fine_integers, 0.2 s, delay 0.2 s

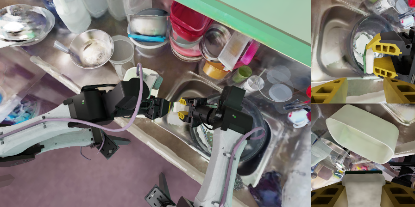R 346 19 231, -10 74 -67, -71 -52 -46, 30. L 292 71 292, 65 -37 -66, 15 -79 60, 40. Camera 179 -7 776, 20 19 -96, 67 -74 -1
34645,1897,23052,-21969,8723,5216,3040,29228,7143,29159,24023,4872,8352,3978

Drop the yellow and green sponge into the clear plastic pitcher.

34672,3256,24039,-21317,8893,5932,0,28454,7311,29397,23934,4514,8335,4054
